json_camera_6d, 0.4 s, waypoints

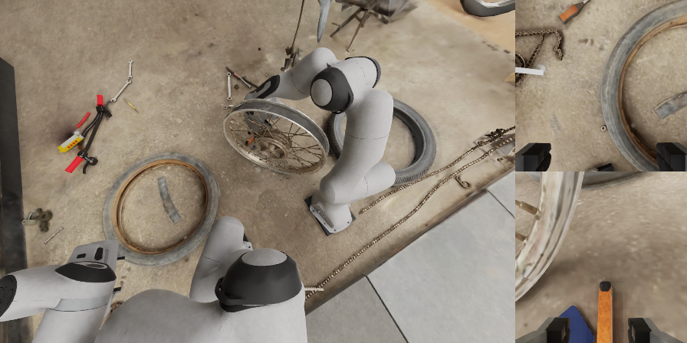R -29 -207 1052, -35 71 61, -61 -67 43, 41. L -438 322 585, 4 37 93, -13 -92 37, 78. Camera 961, -1 -36 -93
{"right": {"position": [-0.029, -0.207, 1.052], "rotation": [-0.714, 0.226, -0.663, -0.609, -0.668, 0.428], "gripper": 0.041}, "left": {"position": [-0.438, 0.322, 0.585], "rotation": [-0.991, 0.133, -0.012, -0.128, -0.921, 0.367], "gripper": 0.078}}

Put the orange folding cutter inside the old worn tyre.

{"right": {"position": [-0.028, -0.192, 1.085], "rotation": [-0.711, 0.226, -0.666, -0.614, -0.661, 0.432], "gripper": 0.043}, "left": {"position": [-0.437, 0.322, 0.586], "rotation": [-0.991, 0.133, -0.009, -0.127, -0.921, 0.367], "gripper": 0.078}}
